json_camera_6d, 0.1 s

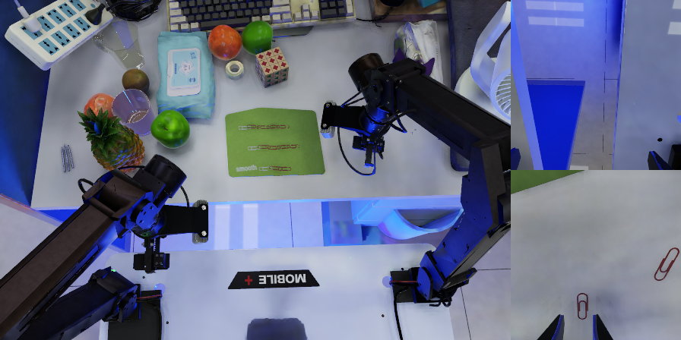R 234 -61 900, 2 34 94, 20 -92 33, 20. L -183 116 801, -1 31 95, 3 95 -31, 87. Camera 871, -1 -32 -95
{"right": {"position": [0.234, -0.061, 0.900], "rotation": [-0.980, -0.180, 0.085, 0.198, -0.923, 0.329], "gripper": 0.020}, "left": {"position": [-0.183, 0.116, 0.801], "rotation": [1.000, -0.025, 0.014, 0.028, 0.949, -0.314], "gripper": 0.087}}

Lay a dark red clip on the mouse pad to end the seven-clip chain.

{"right": {"position": [0.240, -0.061, 0.902], "rotation": [-0.981, -0.176, 0.080, 0.193, -0.927, 0.321], "gripper": 0.020}, "left": {"position": [-0.183, 0.116, 0.801], "rotation": [1.000, -0.025, 0.013, 0.028, 0.949, -0.314], "gripper": 0.087}}
